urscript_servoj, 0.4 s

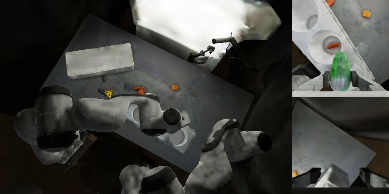R joints -29 2 -6 -135 5 130 63, 389 -517 212, -8 13 -99, -84 -55 0, 76. L joints -30 19 -27 -123 1 144 -62, 315 -242 188, -7 -13 -99, 78 -62 3, 38. Camera 212 -154 1340, 16 9 -98, 48 -88 0
servoj([-0.5068, 0.0419, -0.1068, -2.3631, 0.0792, 2.2650, 1.1022]) # right
rq_move(6) # right
servoj([-0.5158, 0.3258, -0.4653, -2.1471, 0.0232, 2.5094, -1.0851]) # left
rq_move(131) # left

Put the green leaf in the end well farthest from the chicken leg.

servoj([-0.5106, 0.0526, -0.1095, -2.3293, 0.0741, 2.2140, 1.0761]) # right
rq_move(0) # right
servoj([-0.5580, 0.4194, -0.4729, -2.0295, 0.0130, 2.4696, -1.1276]) # left
rq_move(148) # left
